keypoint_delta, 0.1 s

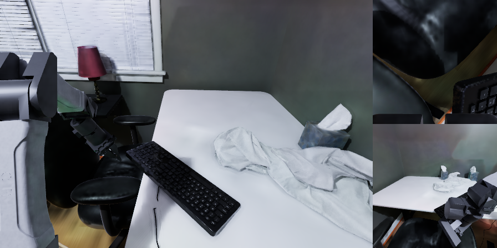R -234 466 523, 30 91 27, 65 -41 65, 0. Camera 507, 1 51 86, 100 -3 0

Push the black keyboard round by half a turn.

R500510502499499503499499503
